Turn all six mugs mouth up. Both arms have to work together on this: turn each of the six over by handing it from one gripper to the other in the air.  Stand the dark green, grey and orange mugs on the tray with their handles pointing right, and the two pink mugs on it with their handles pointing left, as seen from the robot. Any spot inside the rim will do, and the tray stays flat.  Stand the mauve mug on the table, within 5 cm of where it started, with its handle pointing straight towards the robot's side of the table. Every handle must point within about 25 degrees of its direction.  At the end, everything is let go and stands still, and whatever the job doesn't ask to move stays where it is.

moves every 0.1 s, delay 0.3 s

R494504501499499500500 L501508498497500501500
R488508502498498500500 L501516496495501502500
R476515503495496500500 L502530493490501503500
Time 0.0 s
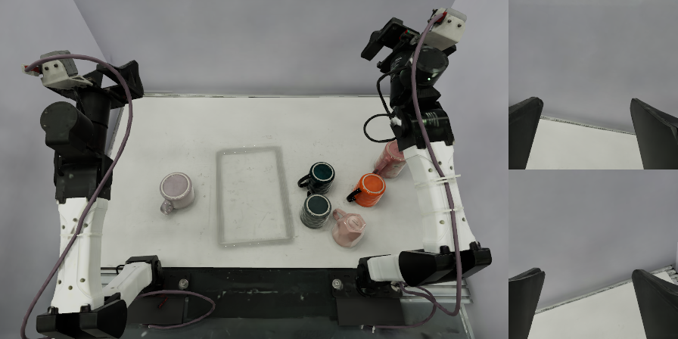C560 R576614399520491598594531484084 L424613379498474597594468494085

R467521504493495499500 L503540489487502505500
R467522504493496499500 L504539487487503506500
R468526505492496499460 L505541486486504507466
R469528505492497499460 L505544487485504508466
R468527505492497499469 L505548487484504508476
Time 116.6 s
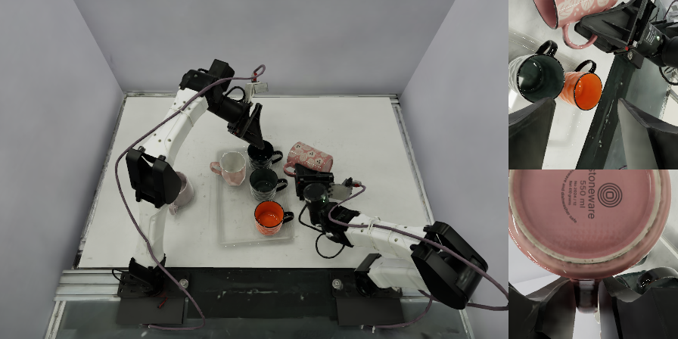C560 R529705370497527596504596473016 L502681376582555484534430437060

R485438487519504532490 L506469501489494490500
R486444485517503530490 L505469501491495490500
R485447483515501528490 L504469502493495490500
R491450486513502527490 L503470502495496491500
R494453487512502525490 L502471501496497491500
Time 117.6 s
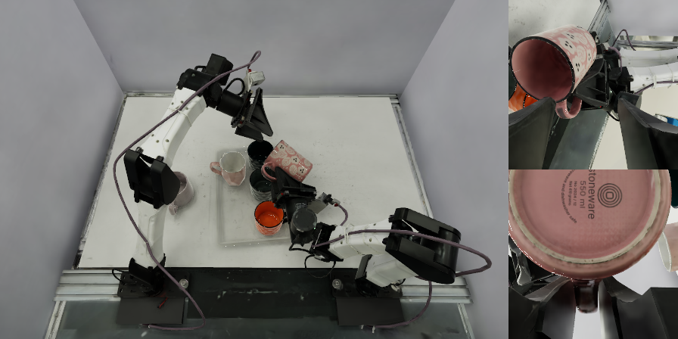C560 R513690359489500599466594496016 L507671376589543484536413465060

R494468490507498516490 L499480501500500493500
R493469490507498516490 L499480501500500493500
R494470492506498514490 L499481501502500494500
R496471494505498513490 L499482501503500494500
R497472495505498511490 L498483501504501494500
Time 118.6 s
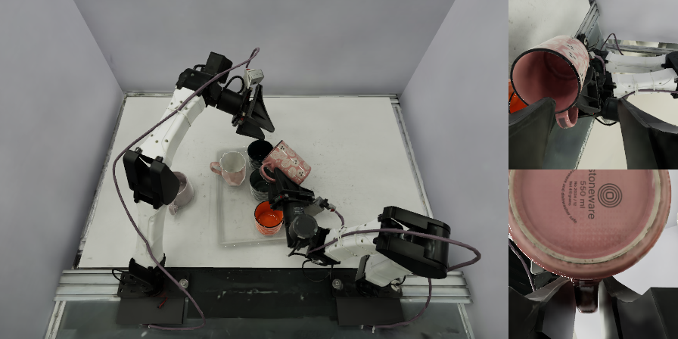C560 R512686356490494599456590501016 L508668377590540484535410473060

R498482499503499506490 L500496500
R499487499502499504490
R500494499 L500502501
R499498499 L500502501
R498502500 L500503501
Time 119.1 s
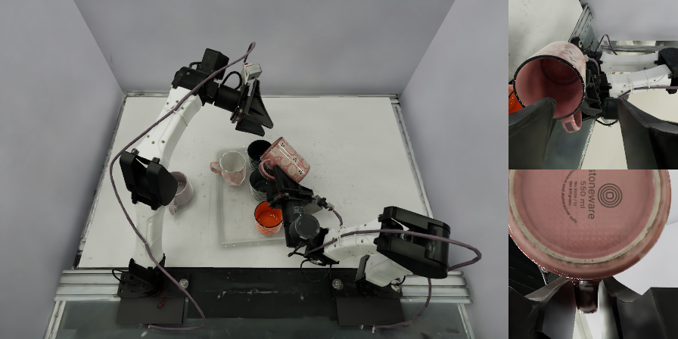C560 R511681355490490599449586503016 L507663377592535485530410469060

R498503500 L500503501
R498503500 L500503500
R498503500 L500503500
R498503500 L500502500
R498503500 L500503500
R498503500 L500502500
R498503500 L500502501
R498503500 L500502500
R498502500 L500502500
R499502500 L500502500
L500502501
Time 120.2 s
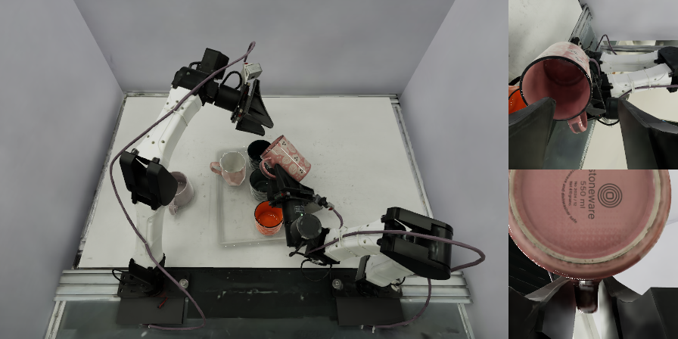C560 R512679355490489599447585504016 L507663377592535485529410469060

L500502500
L500502500
L500502501
L504505495
L508507489501501500500
L516513483
L524511479504501499500
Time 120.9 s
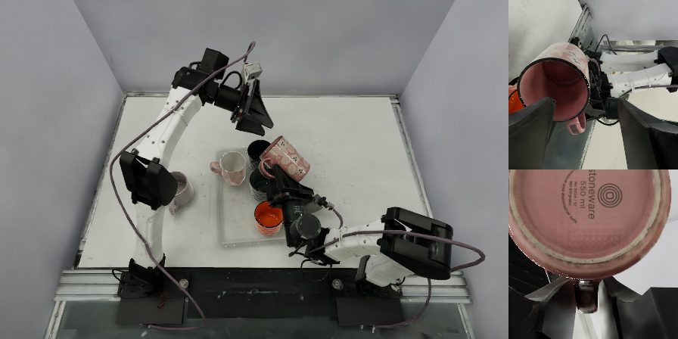C560 R511680355489490599448585503016 L507663377592535485529410469060

L529508479507502498500
L530506483508501498500
L525505491508500498500
L520507495507498498500
L516505497506498498500
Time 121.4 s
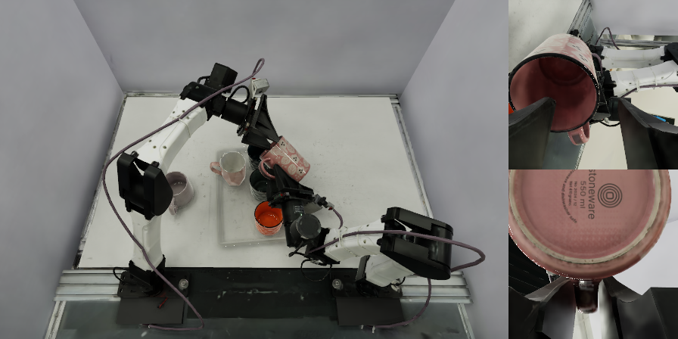C560 R511680355489490599448585503016 L512670369591536481529409471060

L512502498505498499500
L510497499505498499500
L508497499504498499500
L506497499503498499500
L505498498503499499500
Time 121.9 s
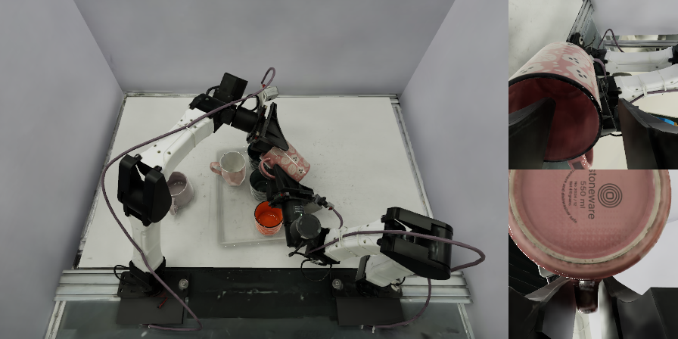C560 R511680355489490599448585503016 L518673366592535481528410468060

L504498498503499500500
L504498498503499500500
L504498498
L504498498
L504498498502499500460
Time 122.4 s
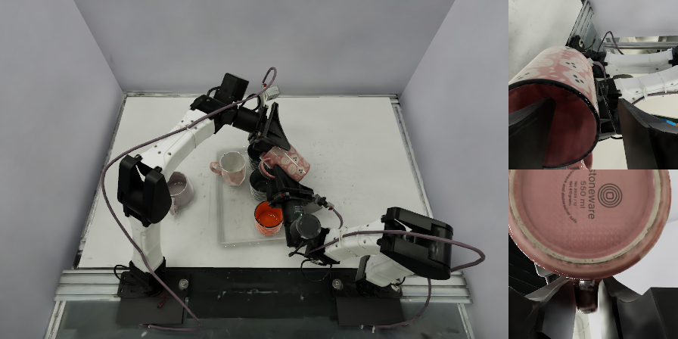C560 R511680355489490599448585503016 L519673366592535482528410467060

L502499499502499500460
L501500500501499500460
L500501501500499500477
L500501501500500500482
L500501502501500500493
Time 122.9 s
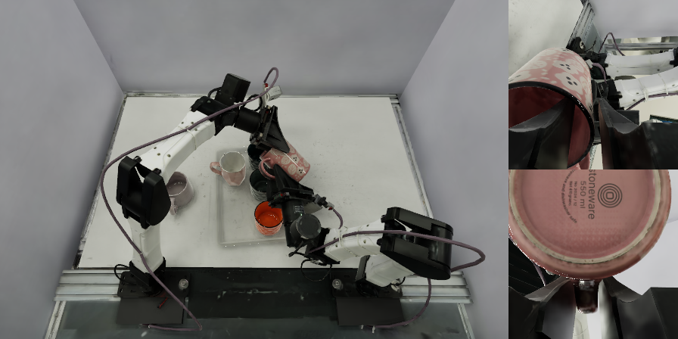C560 R511680355489490599448585503016 L520672365592535484528411465020

L500501502502501499493
L500501502502501499493
R500499500500500501540 L500501501
R500499500500500501540
R500499500500500500540
R499505501499500497516 L501496499
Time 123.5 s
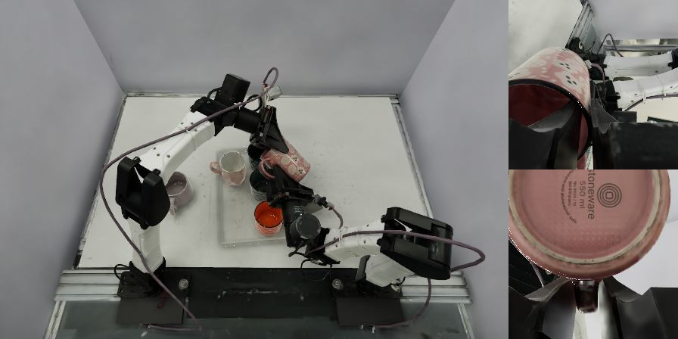C560 R511680355489490599449586503017 L520672365592535484528410466008

R499507501499500496512 L501494498498502498494
R499508501498500496507 L501494498498501498494
R499508501498501496500 L501494498498501498494
R499508501498501496500 L501494498498501498494
R499507501499501496500 L501494498498501498494
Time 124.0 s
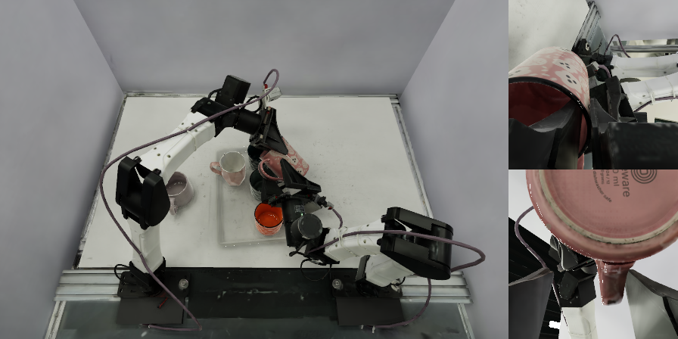C560 R511678355489488599445583504068 L519674366592537486530412463007

R500507493499501496500 L499492500
R501507486499501497500 L496490501
R502509474498501496500 L489486503503503499494
R505510467497502495500 L482481504507504501494
R509507468495503494500 L474481500513507503494
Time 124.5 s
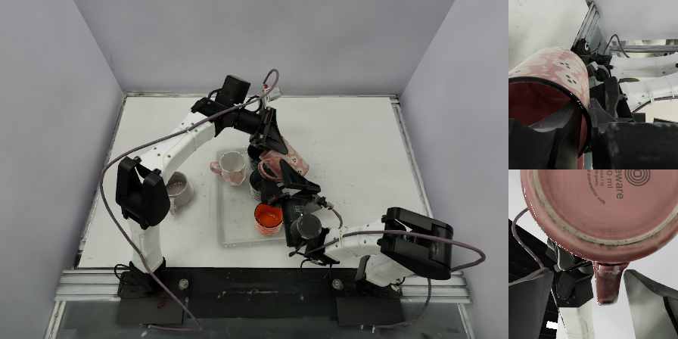C560 R511678354488489599446584503068 L520674366592537485530412464007

R512502474494505494500 L467485494518509506494
R515497485494506492500 L464498484519512509494
R514497492495506491500 L463510477520513512494
R513495498496506490500 L463522475520514514494
R513494501497505490500 L461525474522513515494
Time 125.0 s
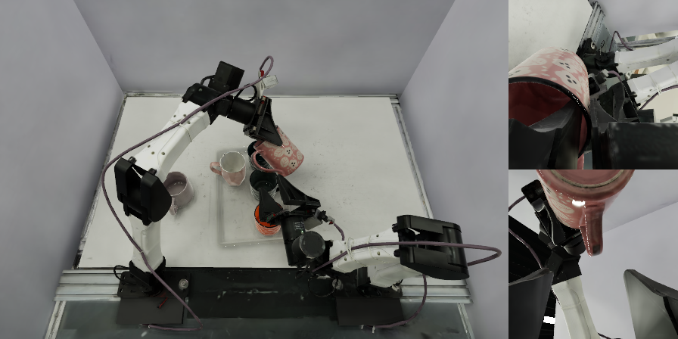C560 R509677342484492598447585498068 L514666367591539486527418450007

R514497502498504491500 L461521473525514514494
R515499503498503492500 L460518471526515513494
R516504503498503493500 L459514470527516513494
R516506503499503493500 L460515471527517513494
R517507504499502494500 L459518473525518514494
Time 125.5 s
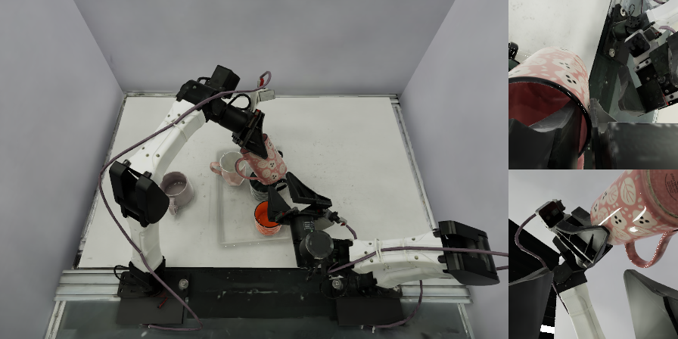C560 R515671340487496599450587497068 L505673361583553482526435428007

R519510505499502494500 L458522474524518515494
R519513505499502493500 L458524474524519516494
R518516504499502493500 L457526475524520517494
R516519504499501492500 L458524477524521516494
R516519504500501492500 L460523481525521514494
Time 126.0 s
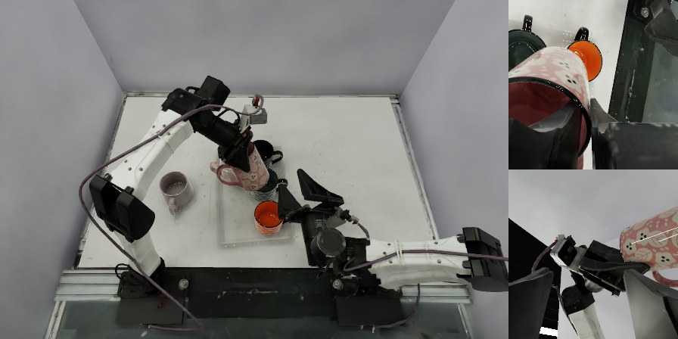C560 R522667340489496599450586497068 L494678353574565484516460410007

R516519503500501493500 L465527486525522513494
R515519502500501492500 L470530489525522513494
R513520502499502492500 L481538495522523513494
R514520502499502491500 L489545501520523513494
R510521502499502491500 L492539505516519512494
